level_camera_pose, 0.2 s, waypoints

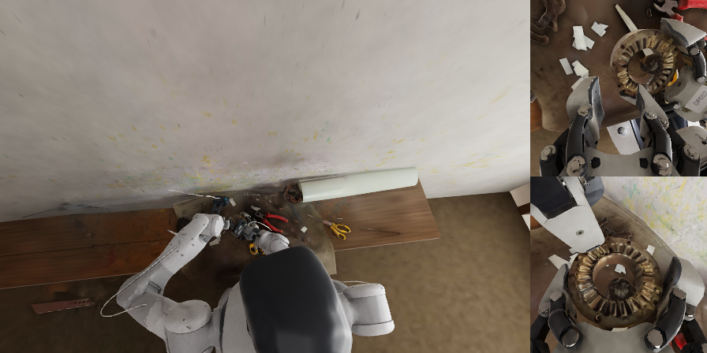R -161 1258 314, -77 34 54, 53 -12 84, 102. L -194 1214 298, 17 95 25, 98 -14 -14, 39. Camera 1395, -2 91 40, 100 2 0
R460814329423534554553488584102 L451804324517595525598486486039

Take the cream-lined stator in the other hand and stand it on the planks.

R460814329423534554553488584061 L452807326516595527598487486038
